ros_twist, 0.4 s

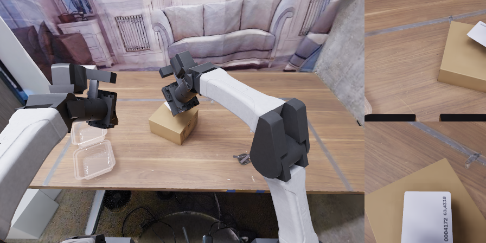R 453 41 134, 52 33 -79, 54 -84 0, 51. L 339 240 196, 73 -21 -66, -26 -96 1, 0. Camera -62 24 622, 69 1 -72, 1 -100 -1

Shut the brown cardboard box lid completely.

right_twist: {linear: {x: 0.009, y: 0.006, z: -0.076}, angular: {x: 0.00, y: 0.00, z: -0.01}}
right_gripper: {position: 0.046}
left_twist: {linear: {x: 0.000, y: 0.000, z: 0.000}, angular: {x: 0.00, y: 0.00, z: 0.00}}
left_gripper: {position: 0.000}
